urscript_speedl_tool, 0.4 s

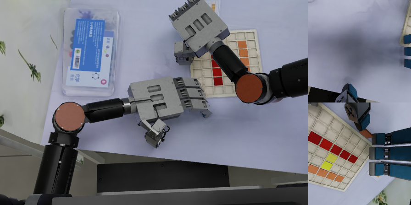R 102 852 429, 27 96 2, -2 3 -100, 11, tips -99 -70 133, -90 -97 126, -59 -104 114, -34 -119 109. L 33 874 187, -14 98 -12, 66 19 73, 142, tips -105 37 147, -155 202 129, -125 219 128, -94 234 127. Camera 907, 0 96 28, 100 0 0

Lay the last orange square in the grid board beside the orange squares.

speedl(in_tool([0.022, 0.029, 0.000, 0.03, 0.00, -0.04]), a=5) # right
rq_move(235) # right
set_thumb([0.002, -0.001, -0.001]) # right
set_index([0.000, 0.000, 0.000]) # right
set_middle([0.000, 0.000, 0.000]) # right
set_ring([0.000, 0.000, 0.000]) # right
speedl(in_tool([0.000, 0.000, 0.000, 0.00, 0.00, 0.00]), a=5) # left
rq_move(6) # left
set_thumb([0.000, 0.000, 0.000]) # left
set_index([0.000, 0.000, 0.000]) # left
set_middle([0.000, 0.000, 0.000]) # left
set_ring([0.000, 0.000, 0.000]) # left
